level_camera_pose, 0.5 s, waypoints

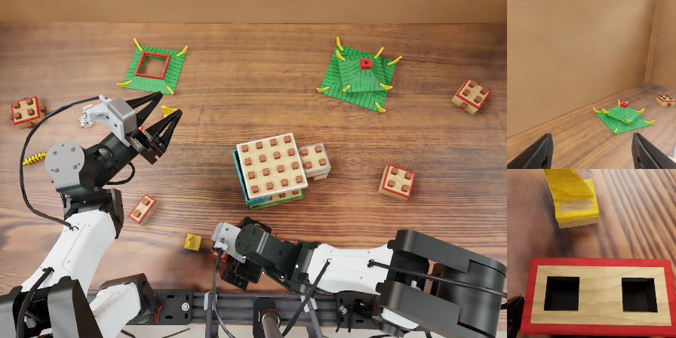R -60 820 130, -64 73 24, 36 0 93, 85. L -159 566 338, 70 -10 70, 70 -3 -71, 50. Camera 837, -1 93 36, 100 1 0
R485705282436573524536500593085 L460641335570490570570497429050

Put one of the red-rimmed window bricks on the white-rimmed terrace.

R482702284434571526536500593086 L460641335570490570570497429049
